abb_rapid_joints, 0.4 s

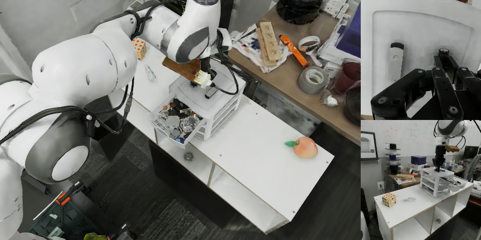R joints 5 28 -4 -90 2 119 -7, 685 28 492, -1 2 -100, -13 99 2, 14. Camera 215 -326 1333, 35 31 -89, 67 -75 0
MoveAbsJ [5.1,27.7,-3.7,-90.3,2.2,118.6,-7.3], vmax, fine, tool0;
g_MoveTo 14.2;

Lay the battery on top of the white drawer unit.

MoveAbsJ [5.1,27.5,-3.9,-90.7,2.4,118.6,-7.3], vmax, fine, tool0;
g_MoveTo 3.6;
